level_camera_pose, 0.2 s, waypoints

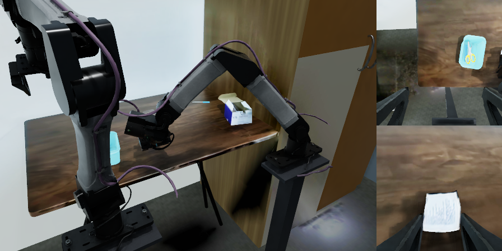R -138 513 826, -27 61 74, 92 -8 39, 44. L -356 241 641, -21 90 39, 88 0 48, 89. Camera 549, 0 48 88, 100 0 0
R465628456473561574592492539044 L411560410479590539588500548089

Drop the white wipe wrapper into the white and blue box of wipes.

R463623457470558576592498538039
